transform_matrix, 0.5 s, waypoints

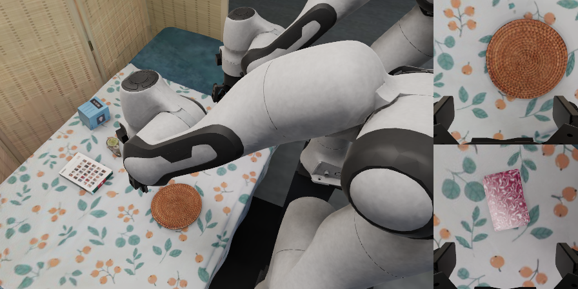R 329 -244 147, 2 1 -100, -78 -63 -2, 85. L 385 137 206, 2 2 -100, -40 -92 -3, 85. Camera 69 491 926, 25 -56 -79, -92 -40 0
right matrix: 0.630 -0.776 0.017 0.329 -0.776 -0.630 0.013 -0.244 0.000 -0.021 -1.000 0.147; gripper: 0.085
left matrix: 0.917 -0.399 0.020 0.385 -0.400 -0.916 0.024 0.137 0.009 -0.030 -1.000 0.206; gripper: 0.085

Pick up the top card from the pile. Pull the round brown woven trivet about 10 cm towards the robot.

right matrix: 0.744 -0.668 -0.001 0.327 -0.668 -0.744 -0.004 -0.245 0.002 0.004 -1.000 0.110
left matrix: 0.992 -0.122 0.000 0.403 -0.122 -0.992 0.003 0.109 -0.001 -0.003 -1.000 0.178
